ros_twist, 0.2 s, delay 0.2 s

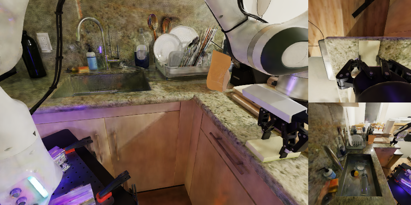R 507 -430 14, 0 -1 -100, 59 81 -1, 58. Camera 25 -420 341, 64 61 -47, 69 -73 0

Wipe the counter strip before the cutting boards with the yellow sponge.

twist: {linear: {x: 0.078, y: 0.106, z: -0.001}, angular: {x: 0.00, y: 0.00, z: 0.00}}
gripper: {position: 0.017}
